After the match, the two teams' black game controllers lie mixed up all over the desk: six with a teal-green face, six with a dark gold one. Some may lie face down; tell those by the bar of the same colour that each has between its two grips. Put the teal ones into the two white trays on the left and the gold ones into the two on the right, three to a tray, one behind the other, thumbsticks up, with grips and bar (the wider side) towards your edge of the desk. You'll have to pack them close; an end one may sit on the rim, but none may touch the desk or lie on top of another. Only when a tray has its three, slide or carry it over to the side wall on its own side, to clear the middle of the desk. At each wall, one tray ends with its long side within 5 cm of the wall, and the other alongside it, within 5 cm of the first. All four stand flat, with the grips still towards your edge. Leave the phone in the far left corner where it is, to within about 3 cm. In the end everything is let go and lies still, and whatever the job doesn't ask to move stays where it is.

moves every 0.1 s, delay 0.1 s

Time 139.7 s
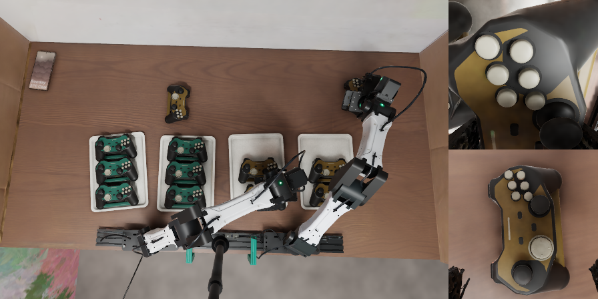C580 R627767343518586548598490482091 L534763254501600491504490401063

L499502500
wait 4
L500509502
L501517504
L499521504
L498523504
L497524503
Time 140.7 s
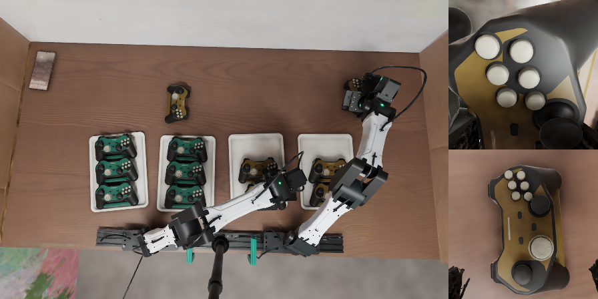C580 R627767343518586548598490482091 L535767255503600491504491400063

L497524504
L496524505499500503490
L496525505499500503490
L495526506498500504490
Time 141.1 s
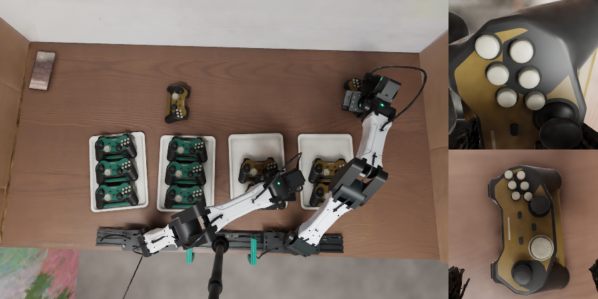C580 R627767343518586548598490482091 L535770255504600492503492400063

L494525505498499505490
L494523505498499505490
L495522504498499504490
L495522504498499504490
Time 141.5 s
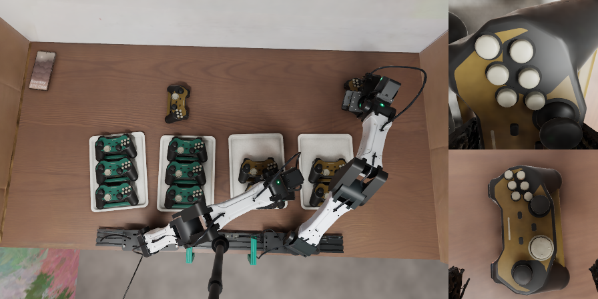C580 R627767343518586548598490482091 L535774256504600492502492400063

L494521504498499504490
L494522504498499504490
L495522504498499504490
L494520503498499504490
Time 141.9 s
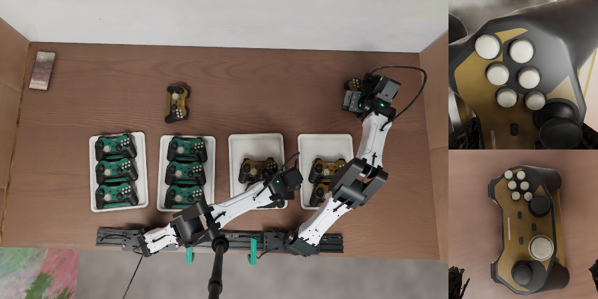C580 R627767343518586548598490482091 L536775257504600492502492400063

L494519503498499504490
L494516503498499504490
L495515503498499504490
L495515503498499504490
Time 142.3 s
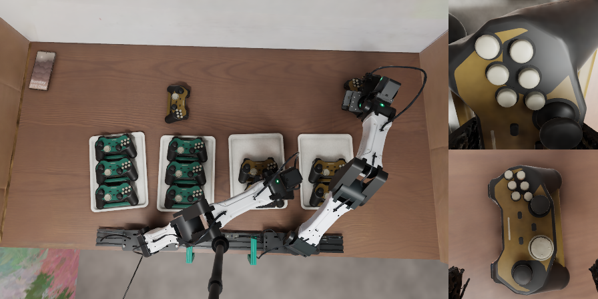C580 R627767343518586548598490482091 L535776257504600492502492400063

L495515503498499504490
L496512502499499503490
L499505501
hold
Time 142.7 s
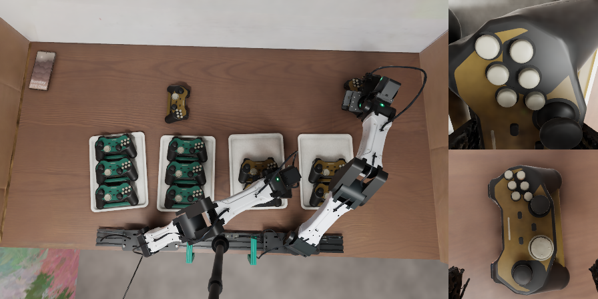C580 R627767343518586548598490482091 L534780257501600490504490401063

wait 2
R501506504 L501503501499500500490
R503511507 L501505502497500500490
R504518511 L501504502497500500514
R505525514 L503501501498500499514
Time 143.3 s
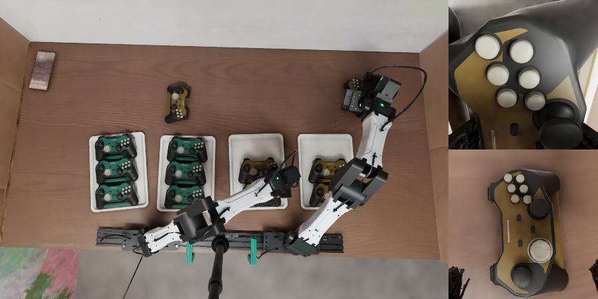C580 R628767344518585549598490482091 L534781258500599489504489401063

R505529516 L503501501499500499512
R505527515 L503500501
R504522515 L502499501
R504518514 L502499501
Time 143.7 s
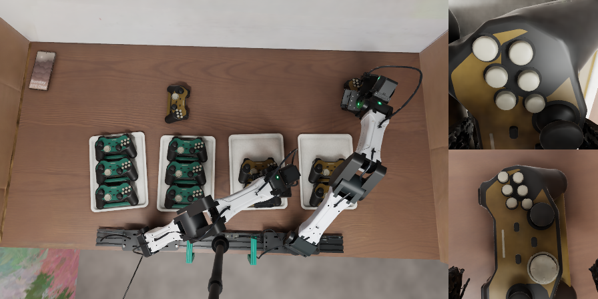C580 R629774347518586548598490482091 L534782258500599488504488401075

R502514512 L502499501
R502514510 L502500501
R502514510
R502514510
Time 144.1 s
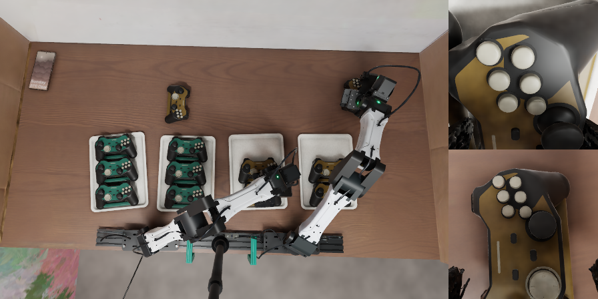C580 R630777349518586549598490482091 L534781258501599488504488401075

R502515509500500500487
R503515509500500500487
R502514509500500500493
R502513508
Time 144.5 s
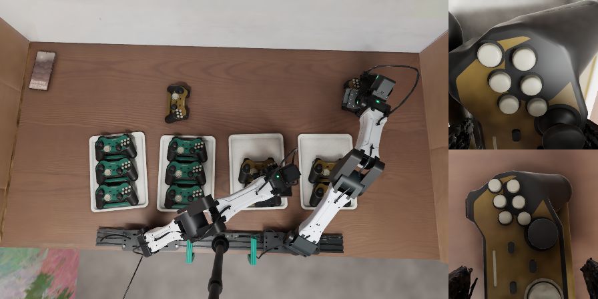C580 R631779350518585549598490482078 L535781258501599488504488401075

R501511507
R501510507
R500509506
R500508506
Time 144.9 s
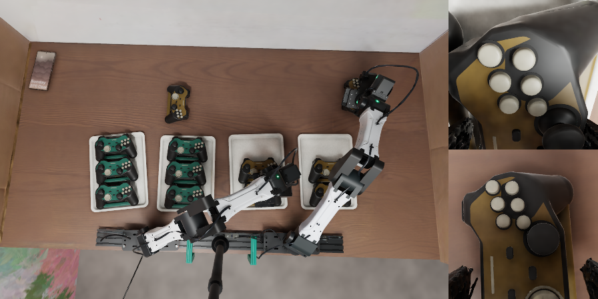C580 R631779351518585549598490482078 L535781258501599488504488401075

R500509505
R500509505
R500509503
R499505502
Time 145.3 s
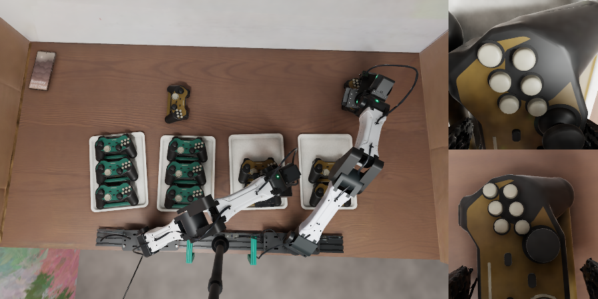C580 R632782352518586549598490482078 L535781258501599488504488401075

R499501502
R499498502
R499498501
hold
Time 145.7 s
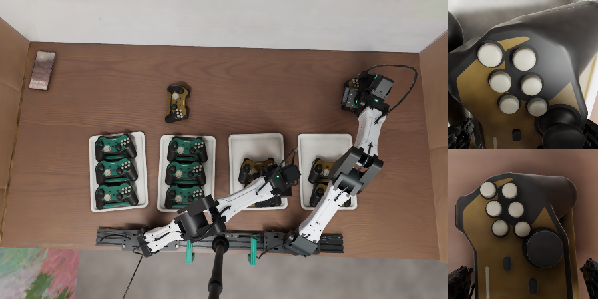C580 R632782352518585549598490482078 L535781258501599488504488401075

hold
hold
hold
hold
R501500500500500500460 L500489500
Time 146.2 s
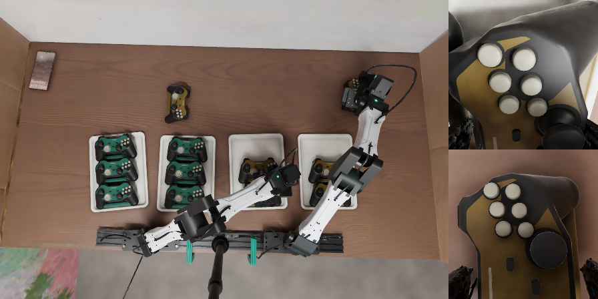C580 R631782352518585549598490482078 L535781258501599488504488401075

R501500500500500500460 L499478501
R501500499500500500460 L500465502
R501500499500500500460 L501458503
R501500499500500500460 L496455507503501496500
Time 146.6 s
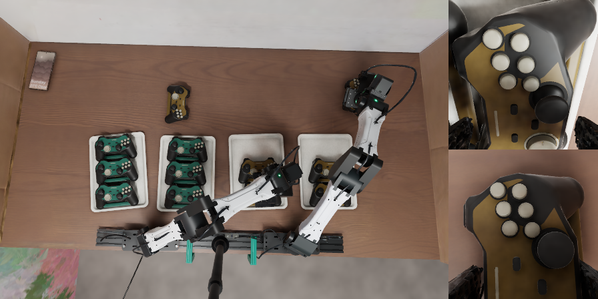C580 R631782352518585549598490482063 L534774258498599486505486401075

L489456510504501495500
R499490496 L476464514505502494517
R497481492 L468471517506502493517
R495468487 L459483516506503495508
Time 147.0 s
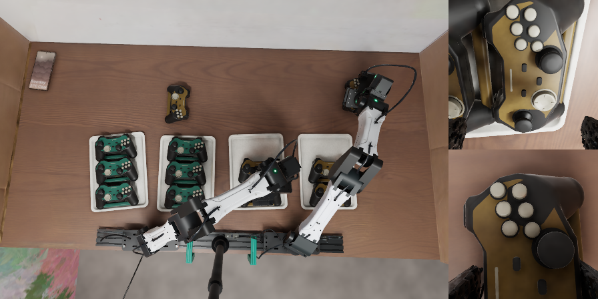C580 R631782352518585549598490482063 L530766261502599488504488401088

R492456482 L457492516506503497500
R492445482 L456497515506504498500
R494435486504500498490 L456498515507504498500
R494434487505506501490 L456498516507505497500
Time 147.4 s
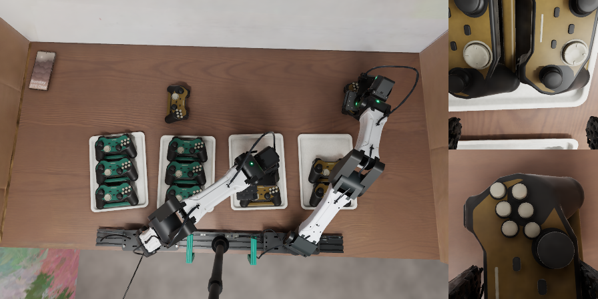C580 R628775347516588545598491482063 L516765268507599492504491400091

R493439486506512504490 L456498515507505497500
R491450482504518505490 L457502514506505498500
R488459476501523506490 L460505512506505499500
R485469471498525504490 L469512508505504499500
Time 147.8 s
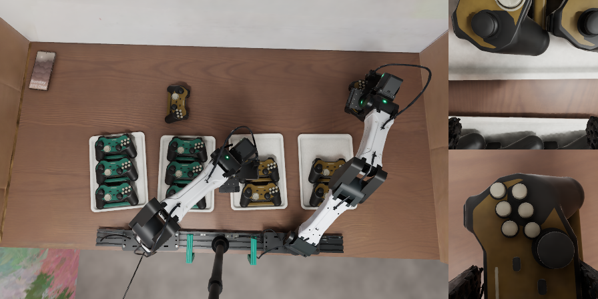C580 R625764342517589543595497469063 L503767275511599496502496400091

R483474470498527502490 L476518504504504500500
R483477469497528499490 L484521500503504500500
R485478467497529498490 L489522497502503501500
R487479466497530496490 L492521496
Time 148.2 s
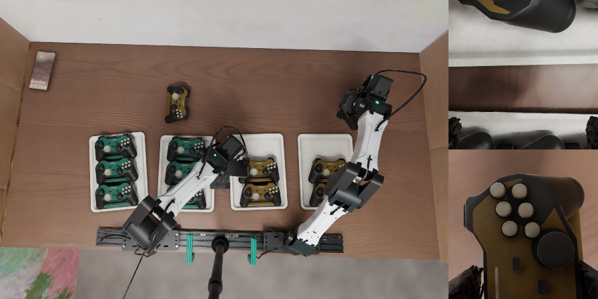C580 R618763333523592531585497447063 L499773278514599499499499400091

R489479465498530495490 L493522495
R490479465499531494490 L492524494
R489479464499530493490 L491525493499500503500
R490480464500531492490 L491523493499500503500
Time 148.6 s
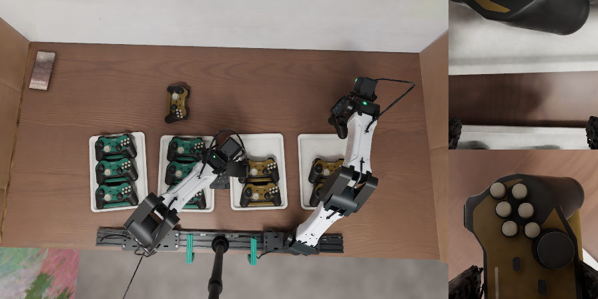C580 R611762324531594517567491427063 L499779278515599501498501400091

R490481465500531490490 L492521494499500503500
R490481465501531489490 L492520494499500503500
R491482466502530488490 L492519494499500503500
R493483467504530487490 L491518493499500503500
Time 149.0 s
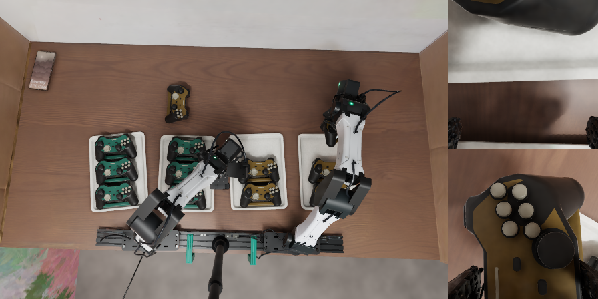C580 R605763314539592502545484412063 L499784278515599501498501400091

R495483468505530487490 L492517494499500503500
R498490473508530488490 L491515494499500503500
R501496477511529489490 L492515494499500503500
R504501481511525491490 L492511494499500503500
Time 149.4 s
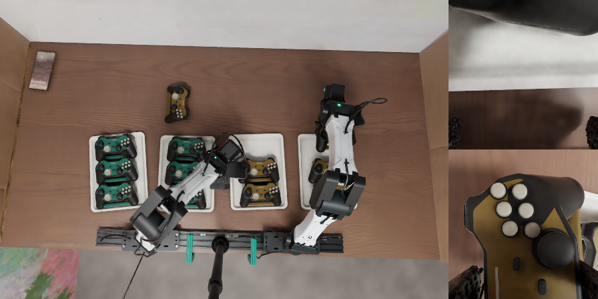C580 R601765307545589493518483403063 L499787278515599500498501400091

R505503486510520492490 L491509493499500503500
R505502489508512493490 L492507494
R505503489505507493490 L492506494
R505502489502503494490 L492506494
